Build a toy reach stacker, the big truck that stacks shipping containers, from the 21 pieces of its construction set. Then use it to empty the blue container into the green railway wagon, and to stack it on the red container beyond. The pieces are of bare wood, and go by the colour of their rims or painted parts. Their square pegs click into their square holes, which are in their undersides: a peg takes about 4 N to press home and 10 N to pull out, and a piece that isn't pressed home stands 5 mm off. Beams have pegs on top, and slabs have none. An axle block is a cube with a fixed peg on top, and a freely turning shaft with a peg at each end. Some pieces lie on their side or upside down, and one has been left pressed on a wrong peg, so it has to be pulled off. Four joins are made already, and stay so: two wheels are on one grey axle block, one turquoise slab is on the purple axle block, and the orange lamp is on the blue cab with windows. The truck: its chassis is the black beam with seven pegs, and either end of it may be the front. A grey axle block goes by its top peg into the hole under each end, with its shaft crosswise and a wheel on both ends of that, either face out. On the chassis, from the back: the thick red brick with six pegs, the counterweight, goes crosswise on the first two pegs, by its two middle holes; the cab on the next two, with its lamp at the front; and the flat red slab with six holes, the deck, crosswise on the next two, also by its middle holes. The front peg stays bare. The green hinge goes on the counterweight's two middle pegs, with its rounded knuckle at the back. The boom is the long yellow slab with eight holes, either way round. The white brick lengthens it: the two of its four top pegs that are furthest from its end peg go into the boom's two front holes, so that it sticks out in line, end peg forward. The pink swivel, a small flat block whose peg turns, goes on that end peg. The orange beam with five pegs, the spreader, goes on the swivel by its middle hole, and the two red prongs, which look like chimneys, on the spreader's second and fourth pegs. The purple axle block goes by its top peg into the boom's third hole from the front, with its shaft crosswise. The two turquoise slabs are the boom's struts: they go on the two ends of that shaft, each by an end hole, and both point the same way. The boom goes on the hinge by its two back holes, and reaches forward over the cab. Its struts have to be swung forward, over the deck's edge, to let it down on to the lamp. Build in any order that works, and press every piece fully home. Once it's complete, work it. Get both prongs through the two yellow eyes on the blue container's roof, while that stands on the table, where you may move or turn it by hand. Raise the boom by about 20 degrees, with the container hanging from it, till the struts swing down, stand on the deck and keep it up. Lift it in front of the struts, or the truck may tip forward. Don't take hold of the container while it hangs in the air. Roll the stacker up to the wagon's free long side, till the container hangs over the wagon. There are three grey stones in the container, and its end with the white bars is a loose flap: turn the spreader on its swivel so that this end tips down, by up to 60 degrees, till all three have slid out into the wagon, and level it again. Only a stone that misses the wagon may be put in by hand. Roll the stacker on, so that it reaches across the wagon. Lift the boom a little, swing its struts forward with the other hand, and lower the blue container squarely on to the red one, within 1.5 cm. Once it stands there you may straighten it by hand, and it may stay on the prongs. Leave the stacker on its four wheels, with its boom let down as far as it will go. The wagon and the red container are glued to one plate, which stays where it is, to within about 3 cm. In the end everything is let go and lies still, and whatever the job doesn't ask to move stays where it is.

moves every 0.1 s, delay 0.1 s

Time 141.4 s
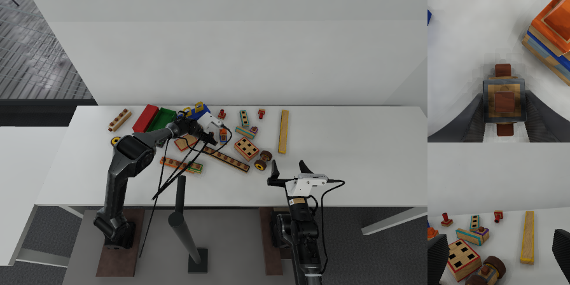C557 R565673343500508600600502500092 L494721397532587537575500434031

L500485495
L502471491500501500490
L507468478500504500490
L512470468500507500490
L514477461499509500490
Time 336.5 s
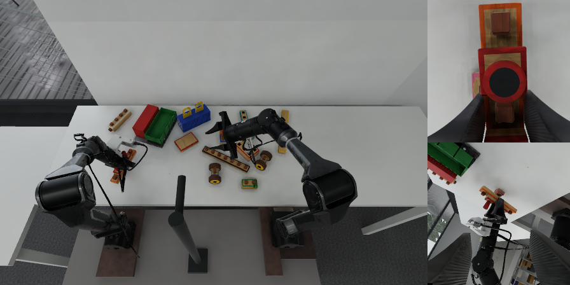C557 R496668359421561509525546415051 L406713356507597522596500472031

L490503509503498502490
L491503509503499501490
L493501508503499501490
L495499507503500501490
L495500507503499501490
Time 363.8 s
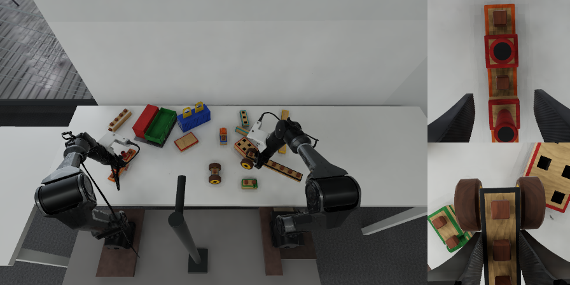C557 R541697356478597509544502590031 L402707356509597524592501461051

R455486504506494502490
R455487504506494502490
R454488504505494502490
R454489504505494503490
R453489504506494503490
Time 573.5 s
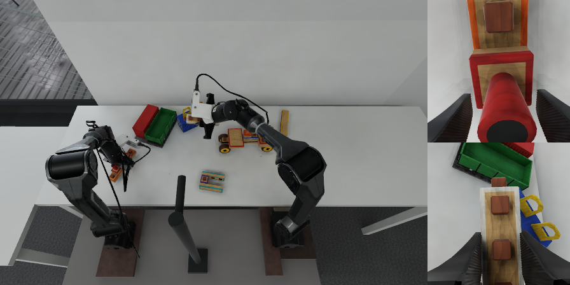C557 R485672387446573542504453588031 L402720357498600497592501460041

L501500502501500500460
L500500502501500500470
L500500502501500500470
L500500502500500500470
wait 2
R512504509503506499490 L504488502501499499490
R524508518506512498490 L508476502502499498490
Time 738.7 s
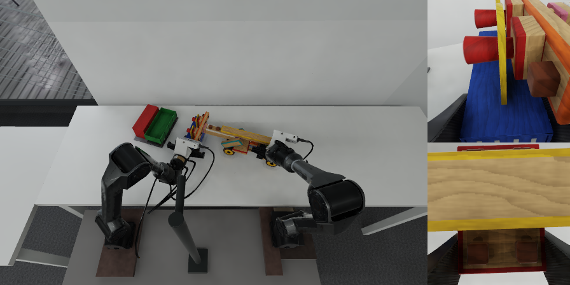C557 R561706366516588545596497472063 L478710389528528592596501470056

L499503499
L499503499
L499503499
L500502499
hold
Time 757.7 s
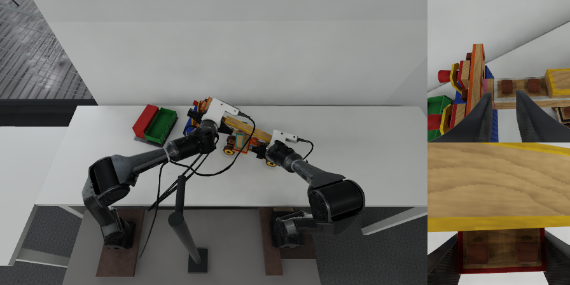C557 R561706366516588545596497472063 L500663383508554584592529472020

hold
hold
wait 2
R496500501500500500507 L486497505498498502500
R491500503 L472495510496496503500
R489500503 L464493513495495504500
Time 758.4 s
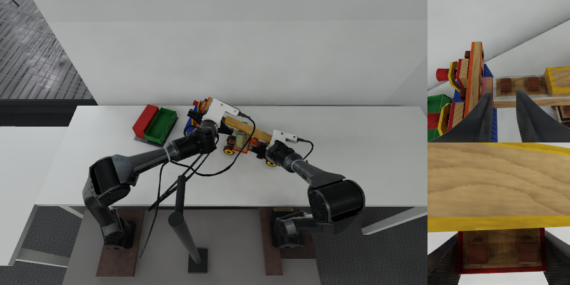C557 R561706366516588545596497471063 L498665384507556583591530472020

R485500505 L456489514494494505500
R483500507 L453487511493494505500
R483499507 L455487509493494504500
R482499507 L455488506492496504500
R480499507 L454489503492497503500
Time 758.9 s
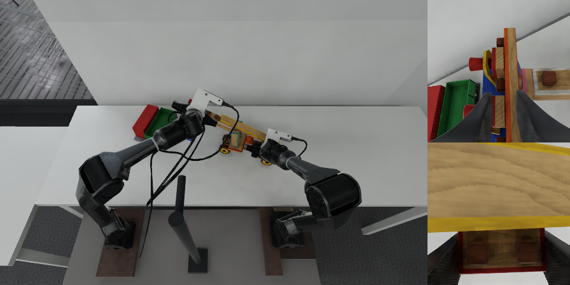C557 R555706368516588545596498471063 L481662389497564577591534476020

R481499507 L457490501492498503500
R480499507 L457494500492498502508
R478499507 L456499499491499502508
R479499507 L460502498491500501500
R479499507500500500500 L460508497491500501515
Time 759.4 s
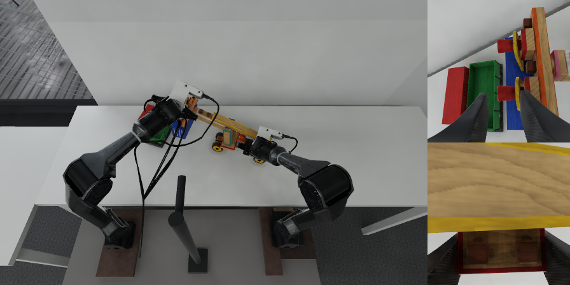C557 R546706371516588545596498471063 L462660390492572569590534475027

R478499507 L460512496490500501514
R479498507 L463514495491500501506
R478498507 L465515493492500499500
R477498506 L465516491492500498500
R479498506 L468515491493501497500
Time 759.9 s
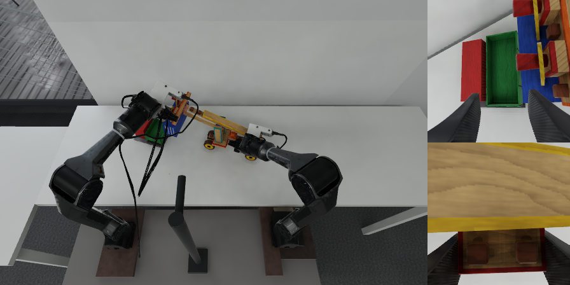C557 R537706374515588545596498472063 L445665387488580559590534473041

R476498506 L482509495496502496500
R473497507 L496504500499502496500
R472497507 L505502502500502496500
R475497506 L507501503501501496500
R482498503 L506501503501501496500
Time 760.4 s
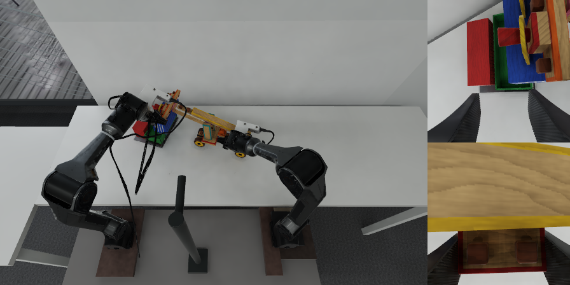C557 R525706378515588546596498472063 L438666385488583555590532471041

R486497502 L506501503501501496500
R488497502 L505501502501501497500
R489497501 L503501501
R491497500
R493497500
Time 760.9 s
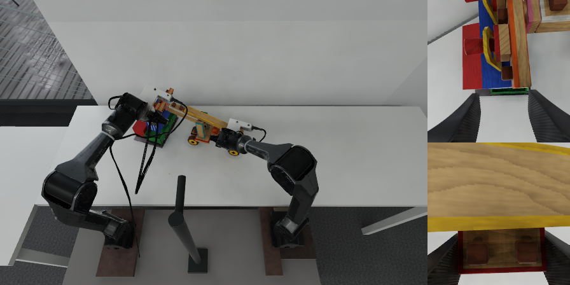C557 R520706380515588546596498472063 L440667385491582556591530471041

R493497500
R493497500
R493497500
R496497499
R499497498
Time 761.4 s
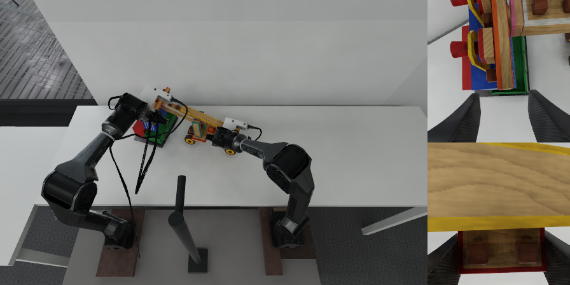C557 R516706381515588546596498472063 L440667385492582556591530470041

R502497497
R502497497
R502498497
R502498498
R502498499
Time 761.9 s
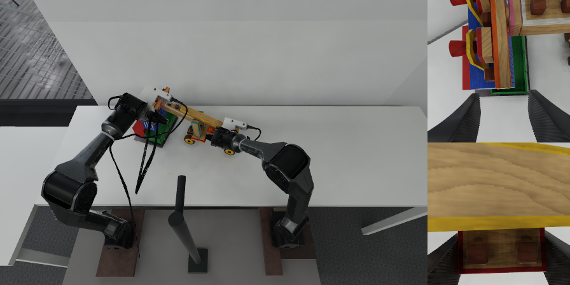C557 R516706381515588545596498471063 L440667385491582556591530471041

R502498499
R502498499
R502498499
R501498499
R501499500
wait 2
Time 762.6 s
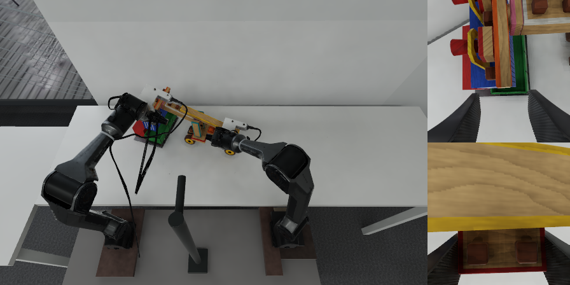C557 R516706380516588545596498471063 L440667385491582556591530471041

hold
L499507507
L498512512
L498515514
L499516513
L500515511
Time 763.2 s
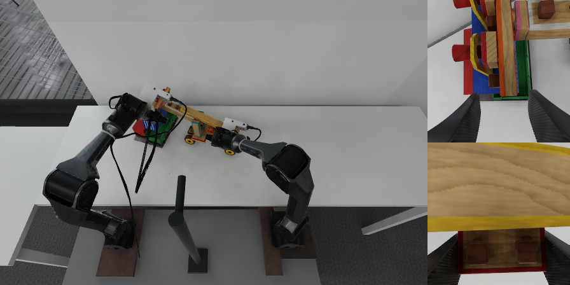C557 R516706380516588545596498471063 L439669389491582557591530471041

L500513509
L500512508
L500512507
L500511506
L501511506
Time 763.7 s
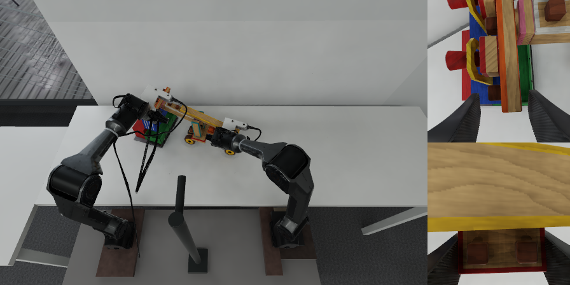C557 R516706380516588545596498471063 L439673391492582557591530471041

L501510506
L501508504
L500506502
L500504501499500500495
L500504501499500500495
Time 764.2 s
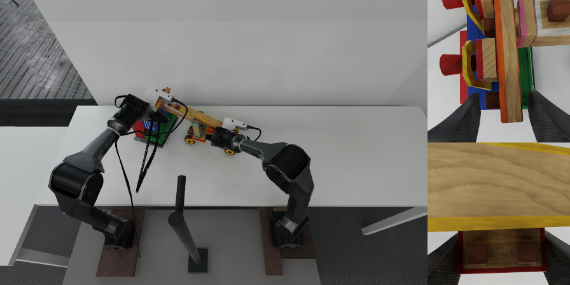C557 R516706380516588545596498471063 L439675392492582557591530471039

L501504501499500500495
L501503501499500500495
L501503501499500500495
L501502501499500500495
L500500501500500500495
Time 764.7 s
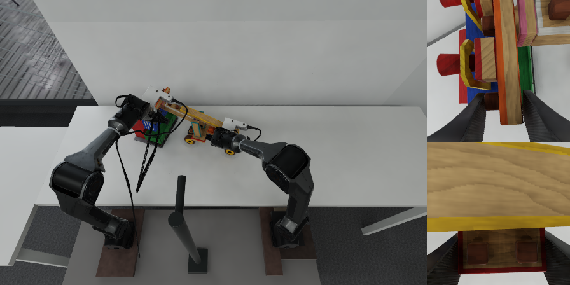C557 R516706380516588545596498471063 L439676393491582556591530470030

L500499500500500500495
L501499500500500500495
L501499500500500500495
L501499500500500500495
L501499500500500500508
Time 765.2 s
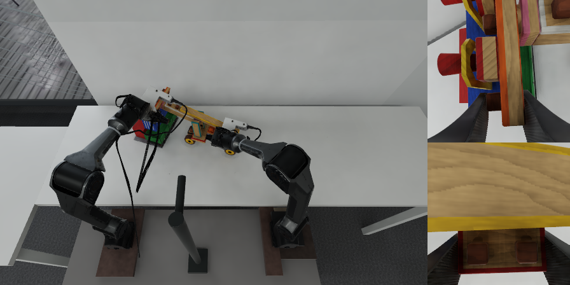C557 R516706380516588545596498471063 L438676393491582556591530471027

hold
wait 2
L500501500501500499500
L499504500502501499500
L499507501504501499500
L498511502505502498500
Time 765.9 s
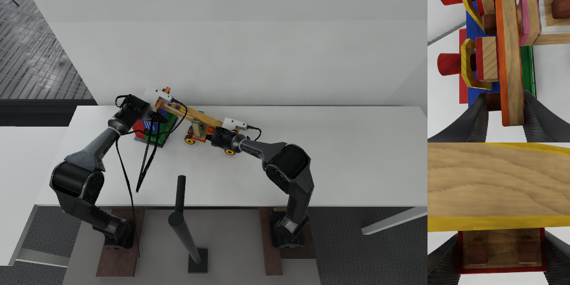C557 R516706380516588545596498471063 L438676393492582557591529471027

L498514503506502498500
L497516504506502498500
L498518504506502498500
L498517505506502499500
L498517506506502499500
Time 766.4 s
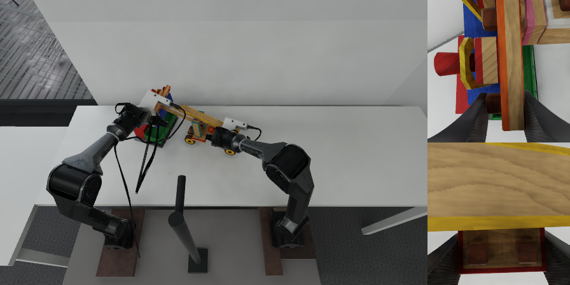C557 R516706380516588545596498471063 L438681395496577564591529472027

L498517506506503498500
L498516507506503498500
L498516506505502499500
L499513505503502499500
L499513505502501499500
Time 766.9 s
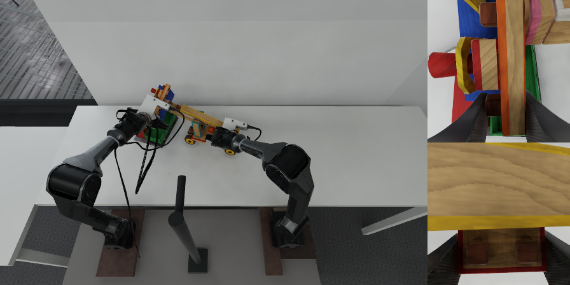C557 R516706380516588545596497471063 L437685398499571570591529472027

L499513505503501499500
L499513505
L499513505502501499500
L499513506502501499500
L499511504
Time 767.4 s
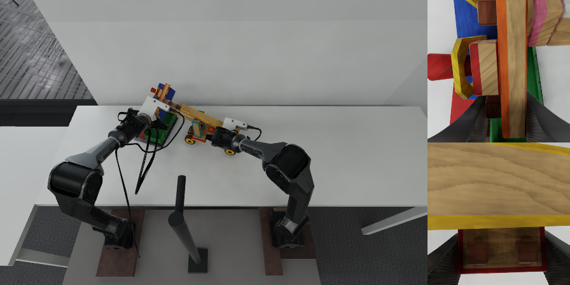C557 R516706380516588545596498471063 L437687400501568573591530472027

L499509502
L499508500
L499508499
L499507499
L499505498
